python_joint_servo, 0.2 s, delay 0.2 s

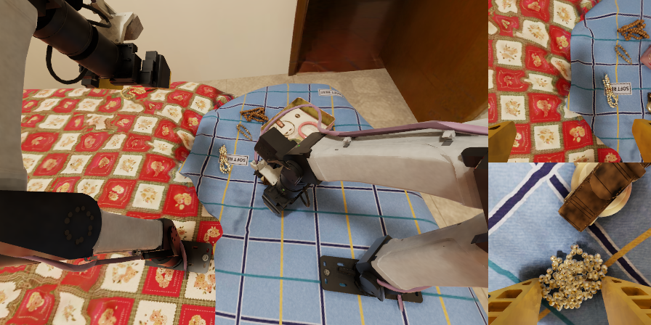R joints 48 87 42 -36 -1 -2, 172 -36 27, 10 13 -99, 77 -64 -1, 48. L joints 13 78 101 -86 7 10, 274 271 306, 46 -2 -89, 1 -100 3, 94. Camera -57 -5 562, 52 13 -84, 12 -99 -8
right.servo_j([0.839, 1.514, 0.728, -0.620, -0.011, -0.035])
right.gripper.move(0.048)
left.servo_j([0.223, 1.367, 1.763, -1.501, 0.123, 0.178])
left.gripper.move(0.094)

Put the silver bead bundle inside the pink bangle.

right.servo_j([0.704, 1.482, 1.038, -0.969, -0.029, -0.157])
right.gripper.move(0.005)
